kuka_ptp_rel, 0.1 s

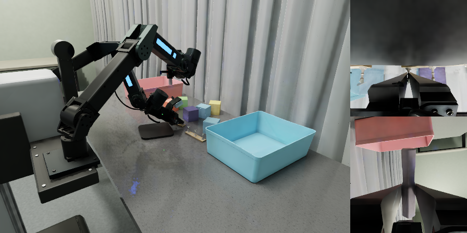R joints 19 144 114 1 -60 -22, 530 90 236, 13 96 -24, -98 15 10, 20. L joints -35 152 82 36 -22 -14, 508 -33 23, 83 -14 -53, 17 98 1, 4. Camera -80 -836 470, 52 76 -39, 82 -57 -1

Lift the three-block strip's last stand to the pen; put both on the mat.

R: GRIP(0.0)
L: PTP_REL {A1 0.01, A2 -1.35, A3 -0.57, A4 -1.17, A5 -0.07, A6 -0.09}
L: GRIP(0.0)
